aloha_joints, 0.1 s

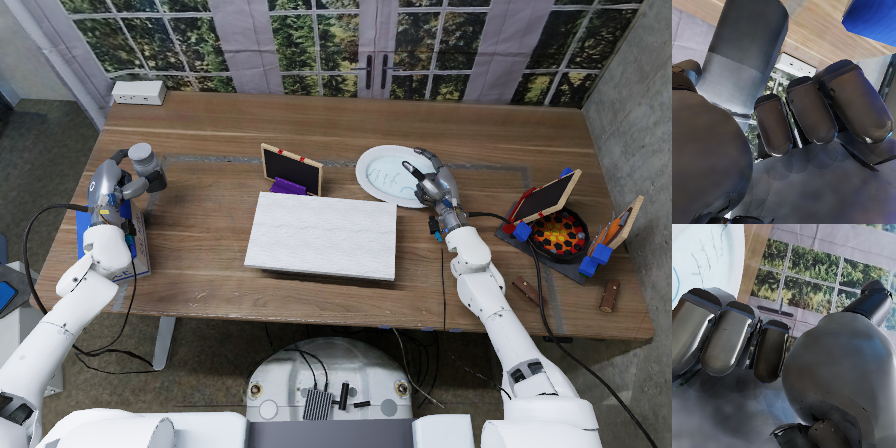R joints -47 -29 -22 -72 35 17 3, 664 -199 136, 49 86 9, -76 38 53, 95, tips -71 -105 234, -75 -221 233, -25 -143 134, -4 -144 128, 9 -151 122. L joints 62 58 11 -99 -12 13 28, 632 422 166, 65 -40 -65, 54 84 2, 55, tips -88 127 225, -89 193 225, -40 140 131, -21 144 128, -4 149 121. Camera -2 -2 986, 50 -2 -86, -1 -100 1
[1.090, 1.008, 0.198, -1.727, -0.203, 0.231, 0.492, 0.57, -0.088, 0.127, 0.225, -0.089, 0.193, 0.225, -0.040, 0.140, 0.131, -0.021, 0.144, 0.128, -0.004, 0.149, 0.121, -0.827, -0.510, -0.385, -1.253, 0.619, 0.293, 0.044, 1.00, -0.071, -0.105, 0.234, -0.075, -0.221, 0.233, -0.025, -0.143, 0.134, -0.004, -0.144, 0.128, 0.009, -0.151, 0.122]

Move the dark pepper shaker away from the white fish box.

[0.974, 0.919, 0.304, -1.655, -0.148, 0.235, 0.503, 0.12, -0.088, 0.127, 0.225, -0.089, 0.193, 0.225, -0.040, 0.140, 0.131, -0.021, 0.144, 0.128, -0.004, 0.149, 0.121, -0.827, -0.510, -0.385, -1.253, 0.619, 0.293, 0.044, 1.00, -0.071, -0.105, 0.234, -0.075, -0.221, 0.233, -0.025, -0.143, 0.134, -0.004, -0.144, 0.128, 0.009, -0.151, 0.122]
